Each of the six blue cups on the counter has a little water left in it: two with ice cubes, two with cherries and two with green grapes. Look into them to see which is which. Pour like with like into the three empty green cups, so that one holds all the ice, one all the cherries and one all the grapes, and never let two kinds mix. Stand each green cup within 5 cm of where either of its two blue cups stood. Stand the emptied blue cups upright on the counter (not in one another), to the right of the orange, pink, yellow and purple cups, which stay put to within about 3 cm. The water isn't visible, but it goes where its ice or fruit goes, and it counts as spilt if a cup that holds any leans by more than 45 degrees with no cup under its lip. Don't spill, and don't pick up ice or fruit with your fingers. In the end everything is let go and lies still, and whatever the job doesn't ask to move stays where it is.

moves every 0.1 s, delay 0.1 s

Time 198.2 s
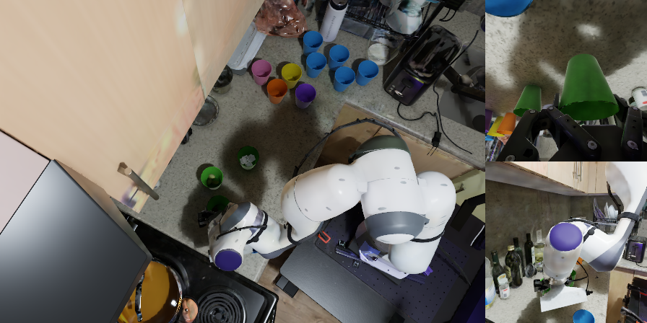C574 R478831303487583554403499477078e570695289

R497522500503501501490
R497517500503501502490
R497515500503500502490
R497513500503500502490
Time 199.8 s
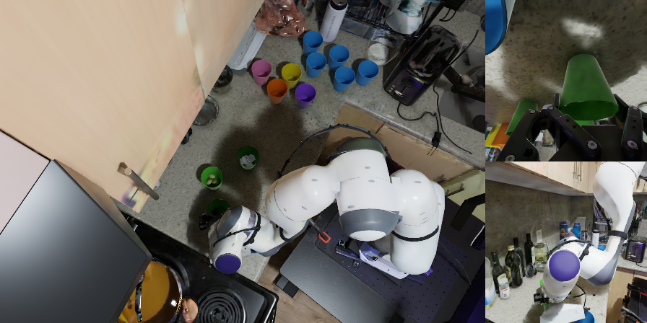C574 R477842303486582556403499477078e561701290

R502500502
R502500502
R502500501
hold
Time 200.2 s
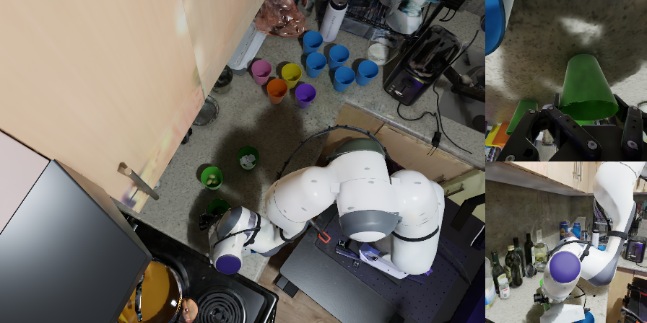C574 R477842303486581557403499478078e561701290

hold
hold
hold
R501500499500500500514
R501500499500500500509
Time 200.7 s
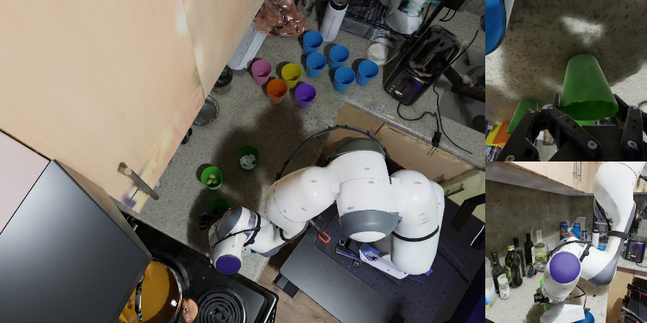C574 R477842303486581557403499478078e561701290

R501500499500500500509
R501500499500500500505
hold
hold
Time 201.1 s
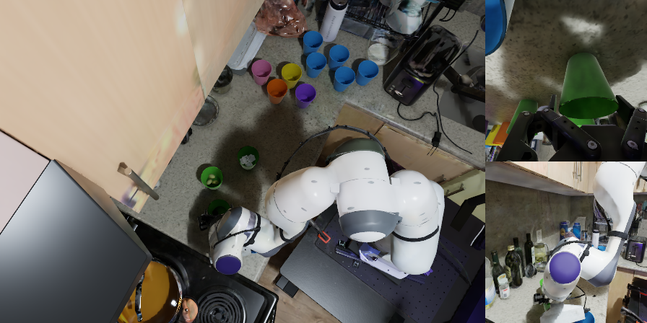C574 R477842303486581557403499478087e561701289

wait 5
R501490498
R501481495
R503467491
R506456489
R513452486
R518451485500499498500
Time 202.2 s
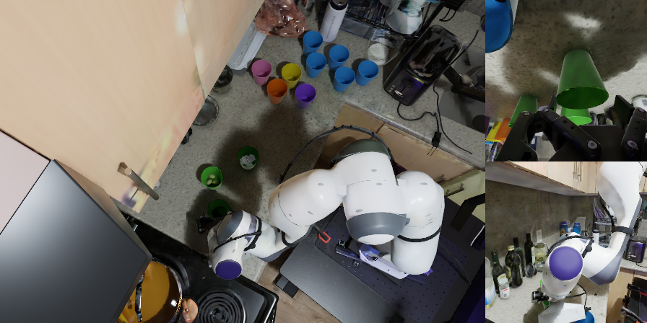C574 R476834299485580558402497478087e565698287

R526463482501497498500
R533475478502496498500
R539486474502495498500
R542492470503495498500
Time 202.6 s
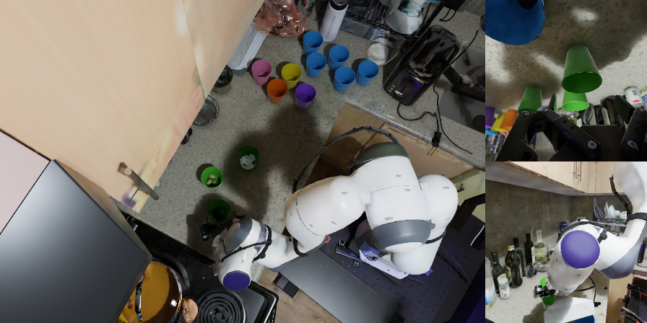C574 R482826293482579559404498474087e573692283

R542493468503496499500
R540493468503496500500
R539492468503496501500
R538494469504496502500
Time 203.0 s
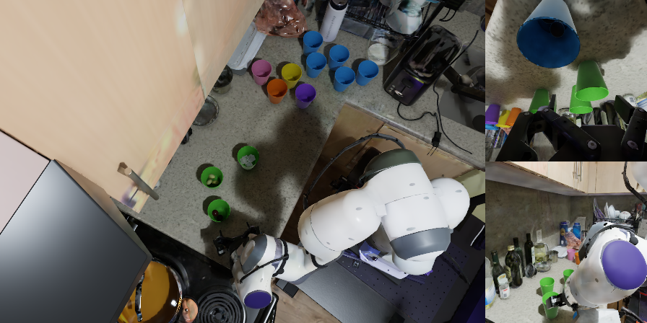C574 R494826282479577560405499468087e579689279

R536497471504496502500
R527497479502498501500
R521500483502498501500
R516501486
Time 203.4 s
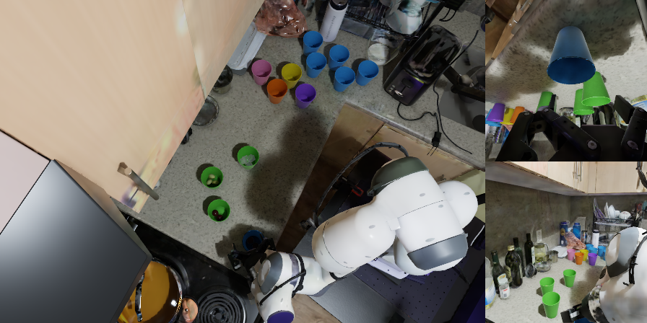C574 R503827274476574562407500464087e582687275

R515503487501499501500
R513504487501498501500
R509502490
R506502491
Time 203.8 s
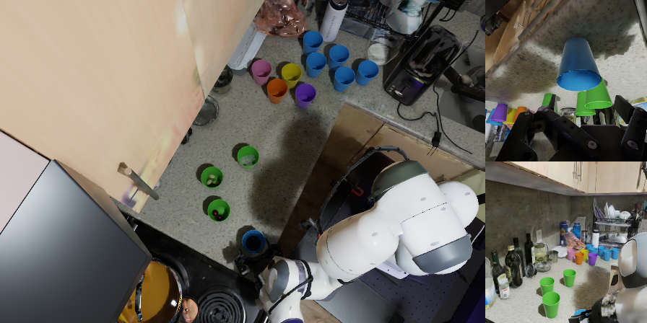C574 R508828271475573563407500463087e583687274

R504503492
R503503492500499501500
R503504492
R504505491
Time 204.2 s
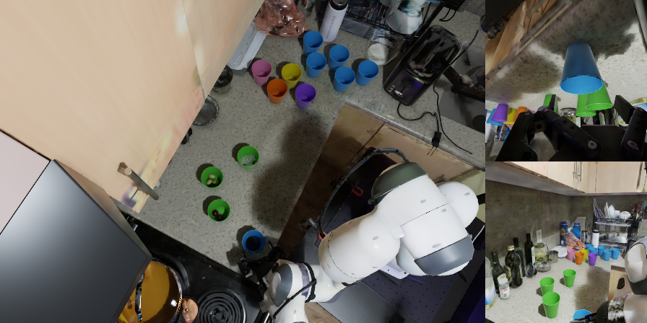C574 R509829269473573563407499462087e583687273

R504506491500499500500
R502505493
R500504494
R498502496
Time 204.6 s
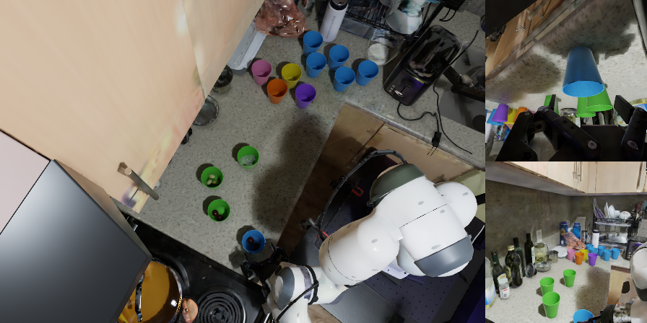C574 R511830268473572564408499462087e582687272

R498502496
R497501496
R497501496
R497501496
R497501497
R497501497
R498501498
